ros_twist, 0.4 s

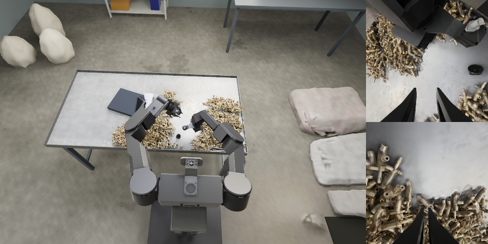R 526 -46 87, 13 -3 -99, 93 36 11, 5. L 573 76 193, -5 -65 -76, -73 54 -42, 26. Camera -194 29 1373, 52 2 -86, 5 -100 1

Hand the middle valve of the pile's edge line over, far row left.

right_twist: {linear: {x: 0.013, y: 0.032, z: 0.050}, angular: {x: 0.19, y: -0.18, z: 0.70}}
right_gripper: {position: 0.000}
left_twist: {linear: {x: 0.000, y: 0.000, z: 0.000}, angular: {x: 0.00, y: 0.00, z: 0.00}}
left_gripper: {position: 0.027}
